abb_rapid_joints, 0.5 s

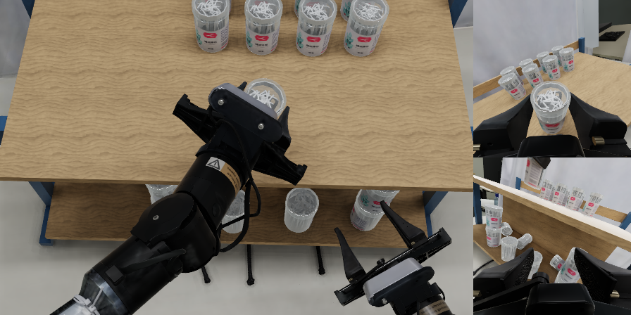R joints 29 67 -9 10 -49 -23, 282 -168 228, 92 38 -9, 39 -87 30, 65. L joints -48 95 -86 53 27 -44, 388 -28 376, 85 -41 -32, -49 -84 -23, 50. Camera 5 20 989, 45 -2 -89, -5 -100 0
T_ROB_R: MoveAbsJ [29.1,67.2,-8.6,9.6,-49.0,-22.8], vmax, fine, tool0;
T_ROB_R: g_MoveTo 64.6;
T_ROB_L: MoveAbsJ [-48.2,94.6,-85.7,53.5,26.6,-44.4], vmax, fine, tool0;
T_ROB_L: g_MoveTo 50.4;

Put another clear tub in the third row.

T_ROB_R: MoveAbsJ [36.9,73.5,-8.3,34.4,-55.6,-22.6], vmax, fine, tool0;
T_ROB_R: g_MoveTo 65.3;
T_ROB_L: MoveAbsJ [-49.4,105.5,-100.9,57.7,40.6,-60.4], vmax, fine, tool0;
T_ROB_L: g_MoveTo 9.9;
